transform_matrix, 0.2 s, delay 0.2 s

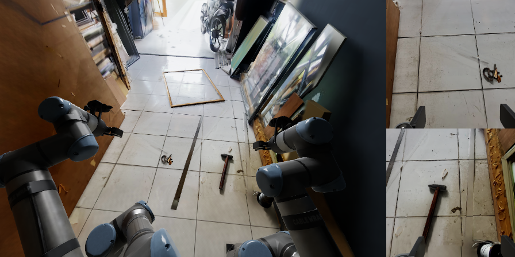R 377 -359 424, 46 0 -89, -1 -100 -1, 88. L 379 362 430, 48 -3 -88, -3 -100 2, 88. Camera -80 -44 986, 70 4 -71, 9 -100 3
right matrix: 0.890 -0.009 0.455 0.377 -0.011 -1.000 0.004 -0.359 0.455 -0.008 -0.890 0.424; gripper: 0.088
left matrix: 0.877 -0.025 0.479 0.379 -0.014 -1.000 -0.028 0.362 0.480 0.018 -0.877 0.430; gripper: 0.088

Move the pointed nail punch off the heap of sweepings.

left matrix: 0.896 -0.025 0.443 0.388 -0.013 -0.999 -0.029 0.346 0.443 0.020 -0.896 0.403; gripper: 0.047
